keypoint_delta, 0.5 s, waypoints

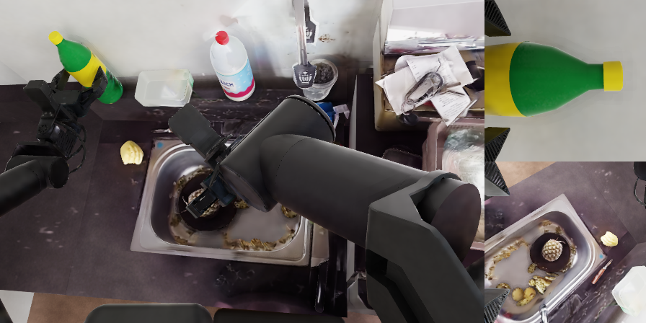R -190 708 229, -40 89 20, 67 14 73, 103. L -604 825 637, 7 19 98, 100 0 -7, 103. Camera 1115, -18 92 36, 98 19 0

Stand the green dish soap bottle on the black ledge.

R500500500503501503497500497 L497480474495500500504500499
